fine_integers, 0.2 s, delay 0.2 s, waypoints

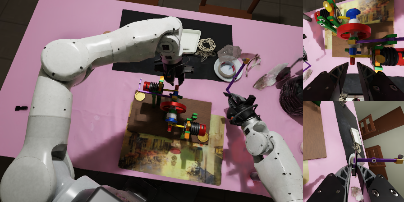R 590 -140 144, 64 59 -48, 59 1 81, 11. L 499 90 188, -10 -26 -96, -35 91 -21, 22. Camera 152 -5 960, 28 17 -95, 53 -85 0
58979,-14013,14395,14611,20712,14653,1064,49916,9033,18773,5121,-29330,3663,2186

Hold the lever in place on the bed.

58245,-13732,17852,10680,21418,13589,0,49881,9016,18696,5282,-29230,3619,2101
